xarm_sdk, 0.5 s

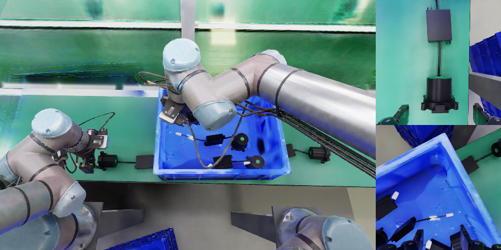R 349 20 259, -3 1 -100, 46 89 0, 55. L 246 343 120, -5 0 -100, -100 -3 5, 88. Camera 74 -4 901, 37 1 -93, 2 -100 0
right.set_servo_cartesian([348.5, 20.3, 259.0, -179.9, -1.8, 152.9])
right.set_gripper_position(530)
left.set_servo_cartesian([245.7, 343.4, 120.2, 177.3, 0.2, -88.4])
left.set_gripper_position(850)

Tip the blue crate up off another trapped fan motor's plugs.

right.set_servo_cartesian([351.5, 109.1, 260.2, -180.8, -2.0, 182.2])
left.set_servo_cartesian([245.6, 343.5, 120.3, 177.3, 0.2, -88.3])
